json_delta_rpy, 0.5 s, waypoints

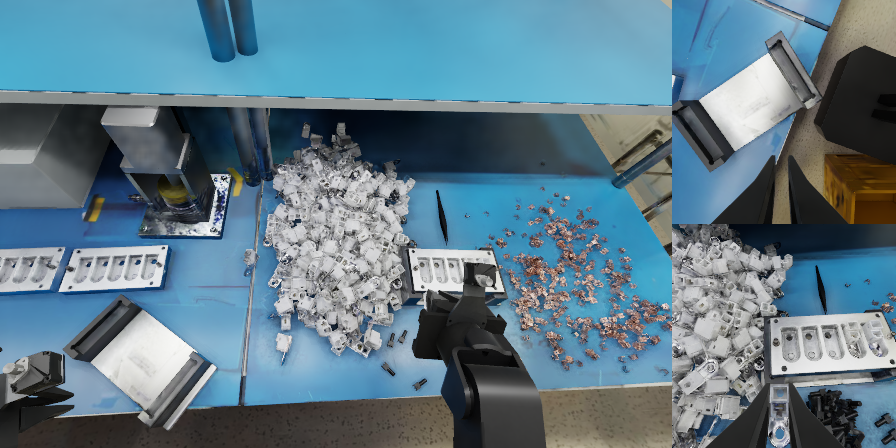R 558 -260 114, 77 -8 -63, -12 -99 -2, 13. L 452 205 133, 11 -32 -94, -94 -34 0, 9. Camera 432 -68 553, 50 -10 -86, -7 -99 8

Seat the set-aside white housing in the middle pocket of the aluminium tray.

{"right": {"position": {"x": 53.6, "y": -64.4, "z": 7.2}, "rotation": {"roll": -1.8, "pitch": -3.4, "yaw": 2.7}, "grip": 0.00}, "left": {"position": {"x": 0.0, "y": 0.3, "z": -0.1}, "rotation": {"roll": 0.1, "pitch": 0.0, "yaw": 0.1}}}
